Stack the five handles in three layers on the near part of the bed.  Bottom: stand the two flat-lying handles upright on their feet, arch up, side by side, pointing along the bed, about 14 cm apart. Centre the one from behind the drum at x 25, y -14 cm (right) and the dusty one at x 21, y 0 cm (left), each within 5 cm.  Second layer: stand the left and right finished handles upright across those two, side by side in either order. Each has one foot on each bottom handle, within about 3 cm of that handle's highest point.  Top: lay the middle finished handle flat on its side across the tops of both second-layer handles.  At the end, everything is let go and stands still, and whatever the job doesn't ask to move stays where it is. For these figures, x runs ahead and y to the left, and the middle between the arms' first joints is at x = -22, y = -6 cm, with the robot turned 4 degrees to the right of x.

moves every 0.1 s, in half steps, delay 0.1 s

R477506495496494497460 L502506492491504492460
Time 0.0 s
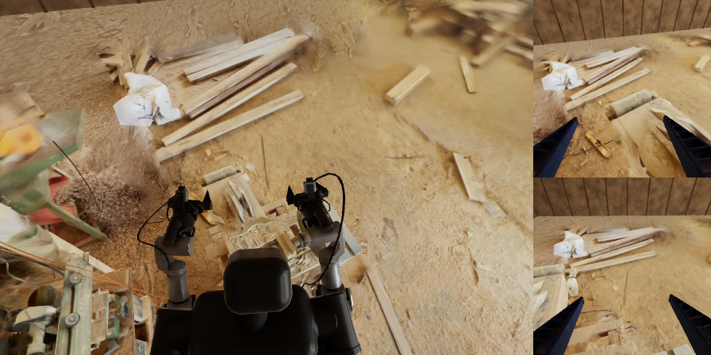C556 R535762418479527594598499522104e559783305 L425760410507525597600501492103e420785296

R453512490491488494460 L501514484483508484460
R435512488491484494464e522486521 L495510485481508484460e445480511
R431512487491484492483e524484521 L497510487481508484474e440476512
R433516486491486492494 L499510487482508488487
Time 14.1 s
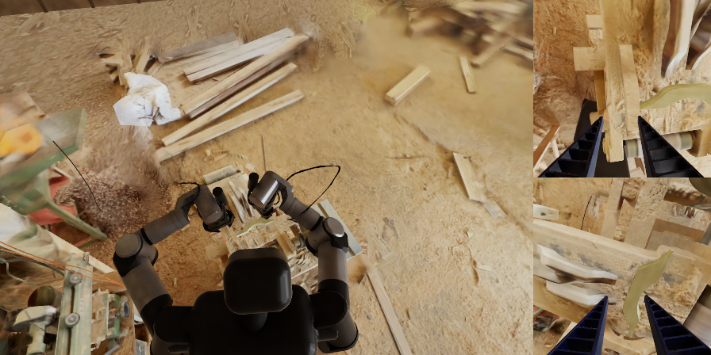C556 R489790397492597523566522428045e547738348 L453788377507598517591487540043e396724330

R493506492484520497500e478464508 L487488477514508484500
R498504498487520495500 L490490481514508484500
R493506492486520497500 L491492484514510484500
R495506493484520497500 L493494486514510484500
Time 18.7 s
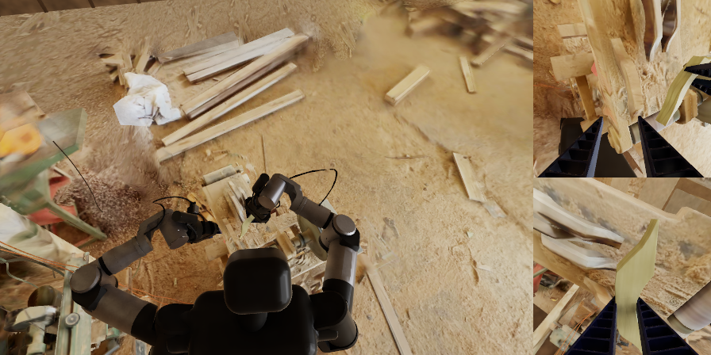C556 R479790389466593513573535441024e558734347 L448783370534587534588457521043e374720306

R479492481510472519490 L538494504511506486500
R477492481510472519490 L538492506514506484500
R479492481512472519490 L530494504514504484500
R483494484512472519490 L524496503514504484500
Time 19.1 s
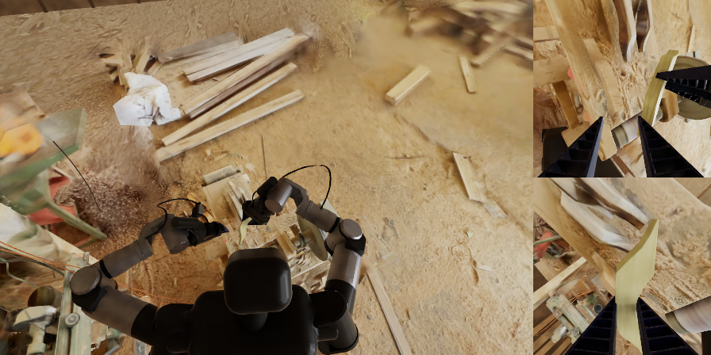C556 R475788385450586512578550462024e564738345 L456781371545580540583446514043e373722304

R485496485512472521490 L520498502514506484500
R488498489510472521490 L516496501514506484500
R492500490509474516490 L512498502513504486500
R489498494509478516490 L510498502511504488500
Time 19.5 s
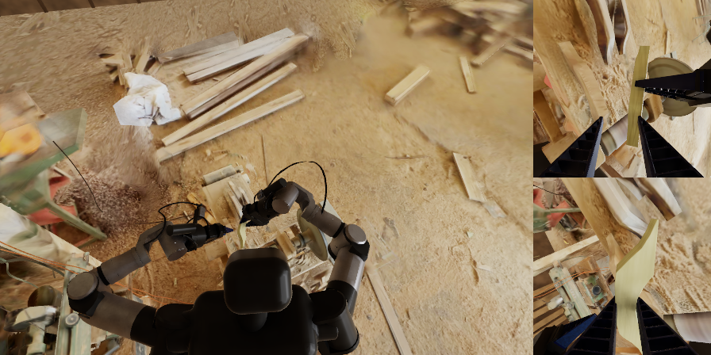C556 R472787382437577507576563484024e567742343 L461781372556569545576435505043e371724300

R489498492507484514490 L510498502508504489500
R491500492506488509490 L510498502508502491500
R491500492503490507490 L508498502505502495500
R489498492501494504490 L510498500
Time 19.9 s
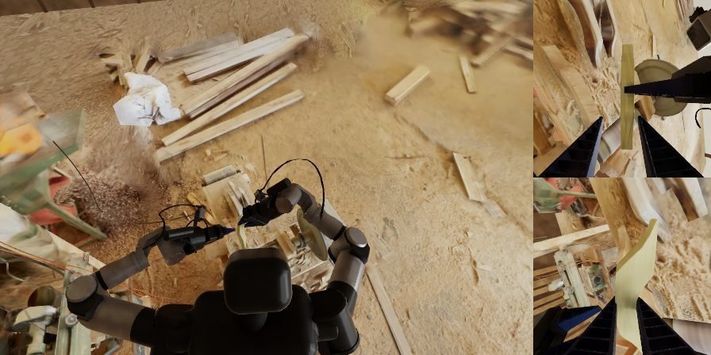C556 R470786381430572503571570497024e568745341 L463780372562562548571430499043e370725297

R495500495 L505498503
L501498504
hold
hold
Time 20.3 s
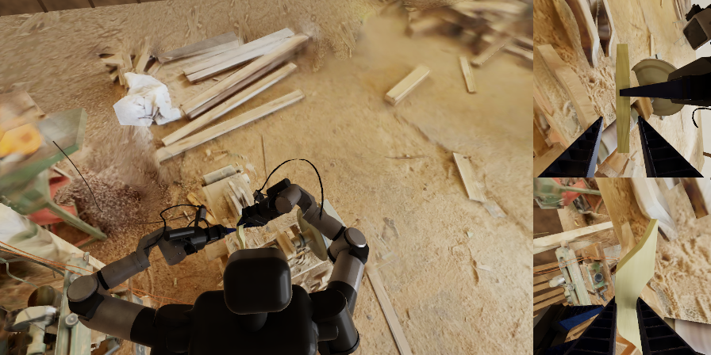C556 R469786380429571502571571498024e567746341 L464780372562562548571429499043e370726298

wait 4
L516512503
L531524507502498498500
L535528507
L532528505
L521524507
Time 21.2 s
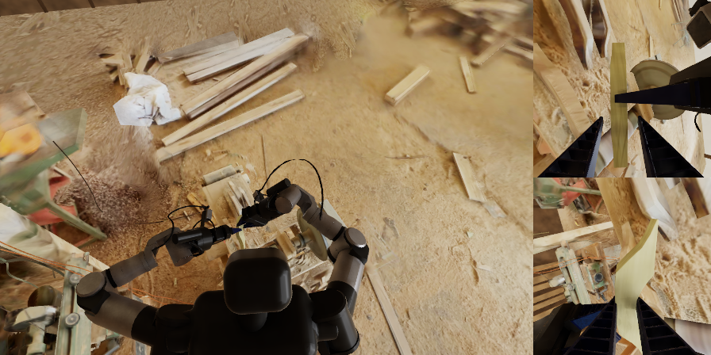C556 R469786380429571502571571499024e567746341 L470784374562561549571429498043e373732302

L517516506
L507508504498500500460
L504502501500500500460
L500500502500500500472
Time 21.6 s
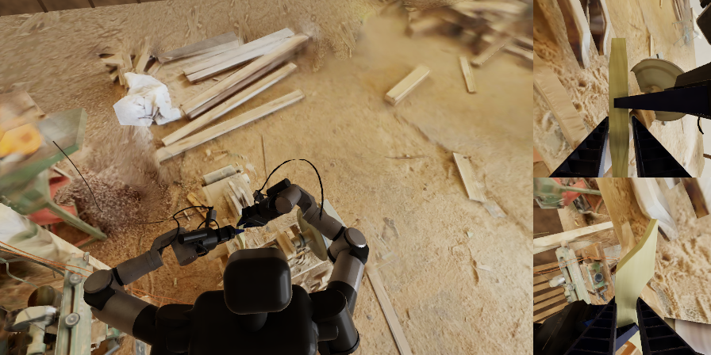C556 R469786380429571502571571499024e567746341 L473787375563561549570429499029e375736304

L500500500500500500481
L500500500500500500481
L500498500500500500481
R500500500500500500515 L500498500
R500500500500500500515 L500500498
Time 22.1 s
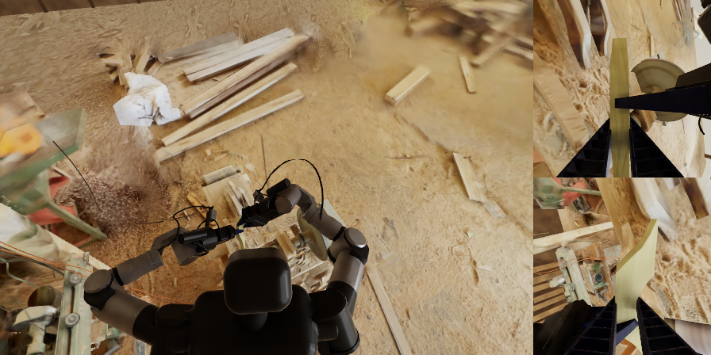C556 R469786380429571502571571499024e567746341 L473787375562561549571429498020e375736304

R502500500500500500513 L500500500
R502498500
R516484499
R533470501
